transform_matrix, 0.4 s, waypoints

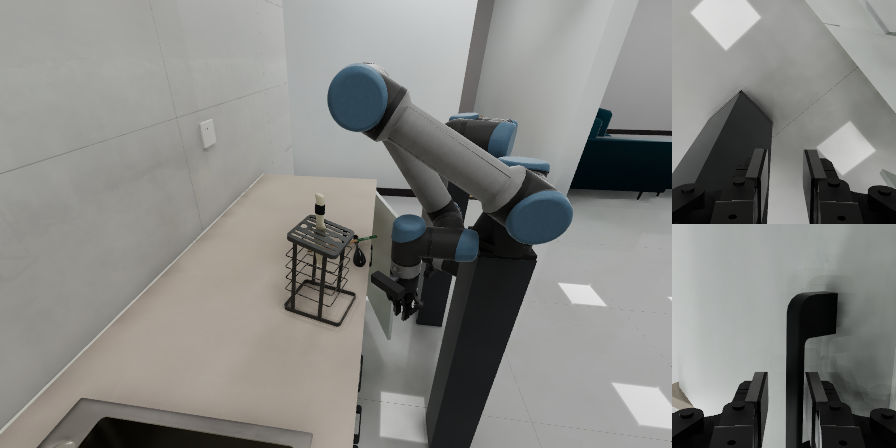R 211 -71 220, 82 -58 -1, 58 82 -1, 20. L 245 428 303, -4 -7 -100, 74 -67 2, 20. Camera 328 1123 952, 13 -87 -48, -99 -14 0
right matrix: -0.009 0.578 0.816 0.211 -0.003 0.816 -0.578 -0.071 -1.000 -0.008 -0.005 0.220; gripper: 0.020
left matrix: 0.668 0.743 -0.039 0.245 0.740 -0.669 -0.072 0.428 -0.079 0.019 -0.997 0.303; gripper: 0.020

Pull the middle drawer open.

right matrix: -0.001 0.674 0.739 0.301 -0.004 0.739 -0.674 -0.039 -1.000 -0.004 0.003 0.222
left matrix: 0.333 0.913 0.237 0.256 0.938 -0.296 -0.180 0.525 -0.094 0.282 -0.955 0.227
